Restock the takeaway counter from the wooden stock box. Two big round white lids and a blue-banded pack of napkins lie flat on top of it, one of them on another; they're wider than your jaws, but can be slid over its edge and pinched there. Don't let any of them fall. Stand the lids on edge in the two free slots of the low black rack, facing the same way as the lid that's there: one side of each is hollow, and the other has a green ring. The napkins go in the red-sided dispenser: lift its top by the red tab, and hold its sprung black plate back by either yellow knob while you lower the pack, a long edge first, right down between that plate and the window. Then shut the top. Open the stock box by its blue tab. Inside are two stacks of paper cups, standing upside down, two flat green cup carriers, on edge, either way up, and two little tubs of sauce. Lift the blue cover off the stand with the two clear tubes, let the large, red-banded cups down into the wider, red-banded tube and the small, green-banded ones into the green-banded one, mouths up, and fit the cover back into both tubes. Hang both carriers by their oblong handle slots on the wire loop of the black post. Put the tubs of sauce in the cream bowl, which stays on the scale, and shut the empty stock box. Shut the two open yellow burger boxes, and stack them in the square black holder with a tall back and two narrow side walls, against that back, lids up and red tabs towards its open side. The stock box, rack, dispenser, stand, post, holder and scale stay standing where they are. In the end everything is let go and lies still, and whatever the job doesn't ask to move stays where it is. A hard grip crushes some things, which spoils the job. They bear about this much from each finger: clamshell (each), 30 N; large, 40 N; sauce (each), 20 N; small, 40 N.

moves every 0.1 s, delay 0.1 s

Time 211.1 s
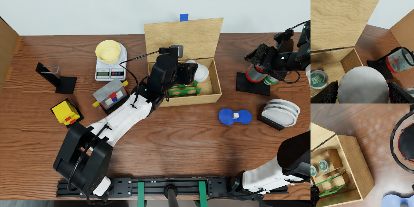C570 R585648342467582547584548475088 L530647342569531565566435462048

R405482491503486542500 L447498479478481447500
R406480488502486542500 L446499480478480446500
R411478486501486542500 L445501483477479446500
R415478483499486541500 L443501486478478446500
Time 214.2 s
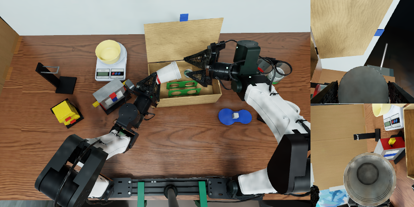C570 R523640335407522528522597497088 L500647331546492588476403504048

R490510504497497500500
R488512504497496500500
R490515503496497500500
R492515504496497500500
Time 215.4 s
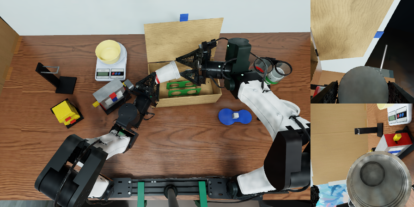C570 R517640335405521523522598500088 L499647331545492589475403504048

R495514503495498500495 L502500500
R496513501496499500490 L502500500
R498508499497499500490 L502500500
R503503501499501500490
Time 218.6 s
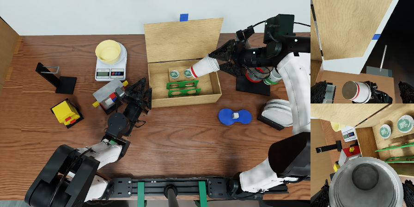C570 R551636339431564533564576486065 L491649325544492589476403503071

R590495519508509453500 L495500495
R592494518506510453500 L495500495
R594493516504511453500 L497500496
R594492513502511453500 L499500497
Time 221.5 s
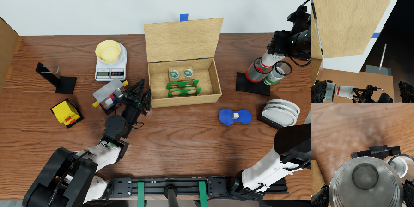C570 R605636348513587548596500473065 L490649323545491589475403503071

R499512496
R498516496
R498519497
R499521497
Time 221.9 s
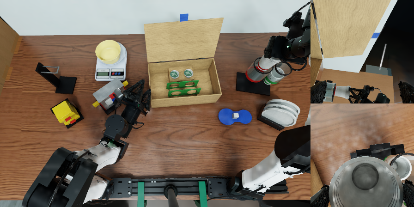C570 R605641348513587548596500474065 L490649323545491589475403503071

R499520498
R499516498
R499508499
R499505499
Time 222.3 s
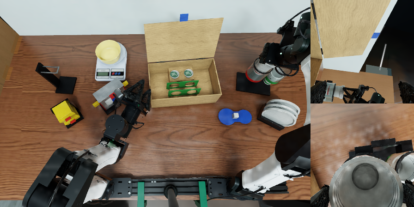C570 R605648347513587547596500474065 L490649323545491589475403503071

R500503501
R500505500
R500507500
R499505500
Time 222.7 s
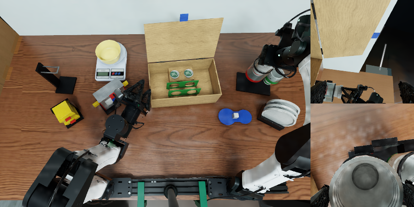C570 R605651348513587548596500474065 L490649323545491589475403503071

R500504501
R500503502
R500503501
R499502500
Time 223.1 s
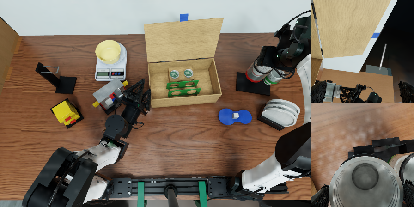C570 R605652348513587548596500474065 L490649323545491589475403503071

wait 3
R500501500
R500503500500501501500
R499505500
R499507501
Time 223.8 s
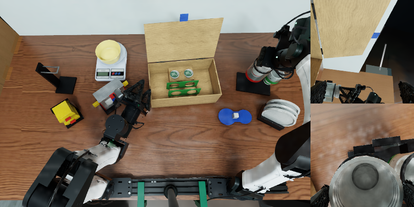C570 R605653348513587548596500474065 L490649323545491589475403503071

R499508500
R500508500
R500506500
R500503500
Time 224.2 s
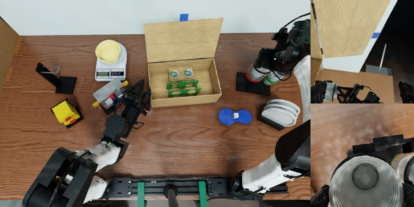C570 R605656348513587547596500474065 L490649323545491589475403503071

hold
hold
R500501500500500501514
R500500500500501501510
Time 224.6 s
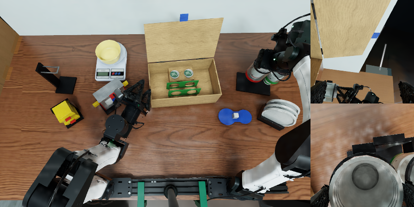C570 R605656348513587547596500474068 L490649323545491589475403503071

R499500500500500501505
hold
hold
hold
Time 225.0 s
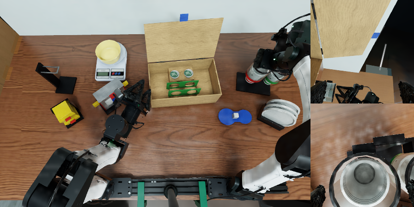C570 R605656348513587547596500474076 L490649323545491589475403503071

hold
hold
hold
hold
R500494500
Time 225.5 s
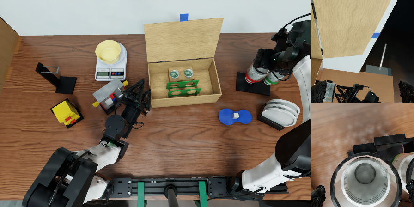C570 R605656348512587548596501474076 L490649323545491589475403503071

R500487500
R494474500501496499500
R488460503503491498500
R469465499504477496495
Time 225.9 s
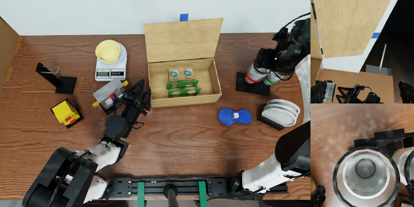C570 R604654346511589545597501474076 L490649323545491589475403503071

R451471497505463495495
R432487491503450494490
R425505486500443494490
R422522483498440493490
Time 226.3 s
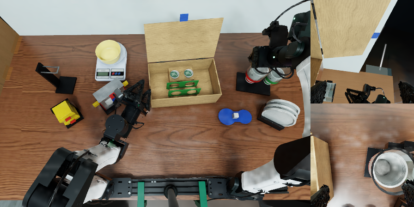C570 R590644345498586552600498507066 L490649323545491589475403503071

R422528483499438493490
R423528481500438493490
R424526481502438494490
R425529481502439494490
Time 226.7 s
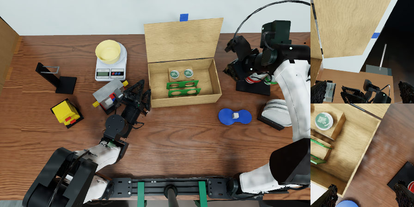C570 R565651340474587541578494562050 L490649323545491589475403503071

R427536481501440495490
R431548483499443495490
R437555484498446495490
R452548487498457496491
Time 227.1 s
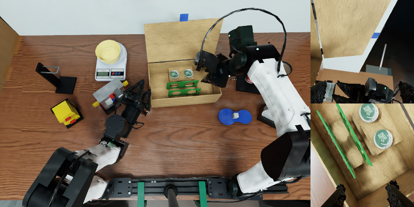C570 R542659335459588523530489595035 L490649323545491589475403503071

R465537490499467497495
R481522496501480499500
R490513500501488500500
R494510501500493501500
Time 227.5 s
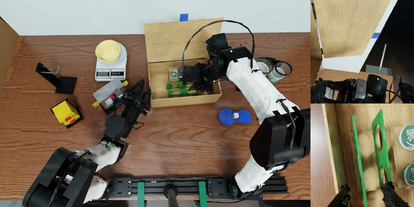C570 R532668331457590510500489599029 L490649323545491589475403503071

R495510502499495501500
R495510502498496501500
R495510502498496500500
R496508502499497500500
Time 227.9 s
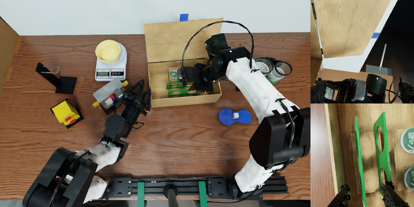C570 R531669331457590509497489599029 L490649323545491589475403503071

R497503501
R498500501
hold
hold
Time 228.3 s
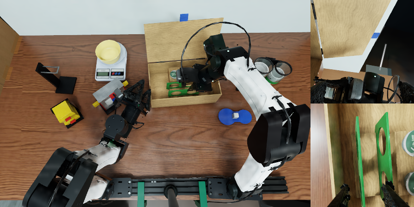C570 R530670331456590507494489599029 L490649323545491589475403503071

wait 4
R500502500499500500500
R499505500498500500500
R498510499496500499500
R497514498494500499500
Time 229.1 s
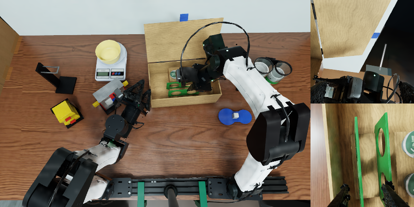C570 R530671332456590506494490599029 L490649323545491589475403503071

R496517497493499499500
R497517497494499499500
R498512497496500499500
R498509497496500499500
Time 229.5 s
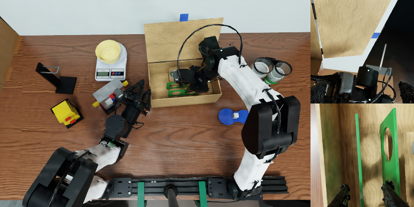C570 R529677332457590501493496600029 L490649323545491589475403503071

R499508498497500499500
R499510498496500499500
R500510497496500499500
R499509498497500499500
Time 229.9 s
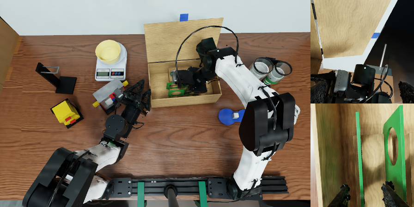C570 R528680332458591498492498600029 L490649323545491589475403503071

R499508498497500499500
R499507498
R500505498
R501503497
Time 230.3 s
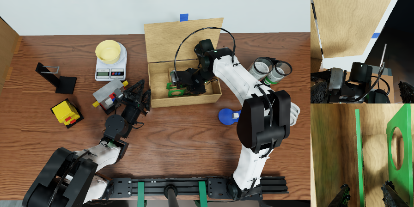C570 R527682332458591496491500600029 L490649323545491589475403503071

R501502497
R501502497
R501502497498500500491
R501502497498501500491
R501502498499501500484
R501502498499500500486
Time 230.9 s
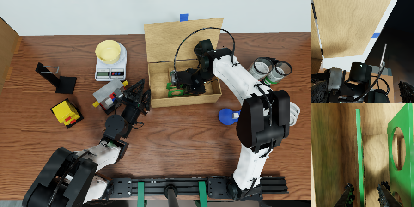C570 R527682332458591496491501600017 L490649323545491589475403503071

R501502497498500500489
R501502498499500500494
hold
hold
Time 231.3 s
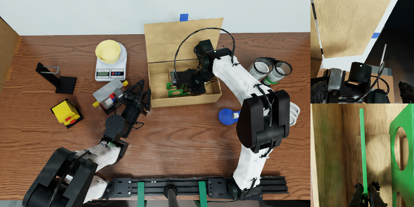C570 R527682331458591495491502600003 L490649323545491589475403503071

R501502499
hold
R501501499
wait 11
R500499499 L511498493500500500495
R500498499 L522495486500501499495
R500492500 L541489474500501498490
R500485501 L552485466501500496490
R499477502 L545484470501497496490
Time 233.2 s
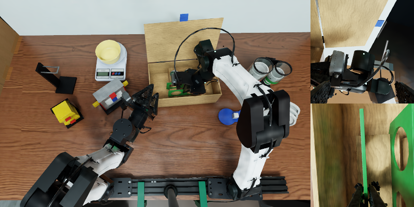C570 R527682331458591495491502600003 L501648317550492586475403506061

R499470504 L530484481501494496490
R498462504 L512484495502492496490
R498456504 L502486502503493497490
R497450503 L499490504502495498493
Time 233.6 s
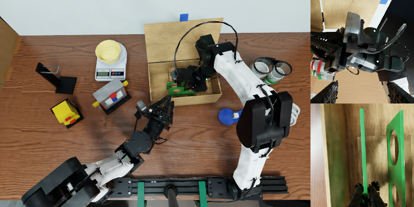C570 R528675331460591493491504600003 L512646309550492586474404506046

R497447505503500502498 L501490503502497498500
R498444508506501502498 L503490502502499497500
R501445506506502502498 L504490501502499497500
R499455504502509505498 L504492500
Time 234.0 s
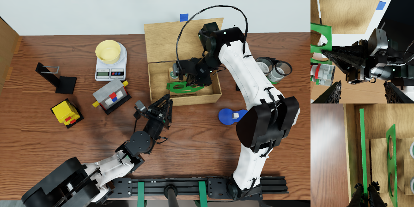C570 R528661329460591490491507599003 L511645310547491588473404504041

R495461505499516509498 L503496500
R490472508491528515498
R486476512485539521498
R484477514478545525498 L501502500
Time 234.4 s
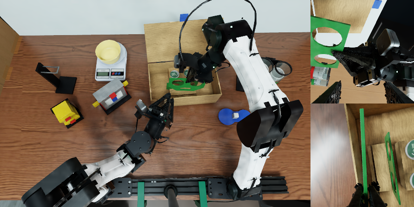C570 R526654330452587492507513599003 L511643310546489588471404503041

R484475508471546527498 L501502500
R485467506468544529498 L501502500
R486462504465542530498 L501503500
R489457502462539531498 L501502500
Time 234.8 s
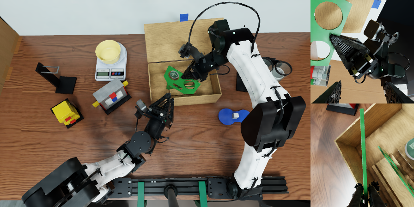C570 R523657334431572495542545579003 L512643310546488588471404503041

R491455500460536532498
R494453497457531532498
R497453494455527532498
R498455494463520527498
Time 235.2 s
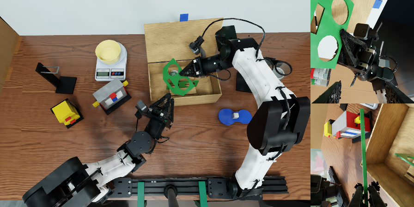C570 R521653336413549500546582534003 L512643310546489588471404503041

R500457492469514522498
R500460493482507515498
R500465495492504509498
R501469497500502506498
